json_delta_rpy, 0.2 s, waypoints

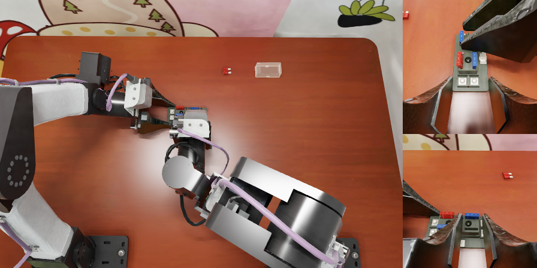R 312 10 44, 99 -2 -10, -2 -100 2, 27. L 314 70 18, -2 -97 -24, -100 1 2, 48. Camera 103 -9 675, 24 0 -97, 1 -100 0

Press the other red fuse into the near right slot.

{"right": {"position": {"x": -0.8, "y": -0.3, "z": 13.2}, "rotation": {"roll": 0.4, "pitch": -0.3, "yaw": 0.0}, "grip": 0.30}, "left": {"position": {"x": -1.9, "y": -1.3, "z": 0.1}, "rotation": {"roll": 0.6, "pitch": -0.2, "yaw": -0.3}, "grip": 0.43}}
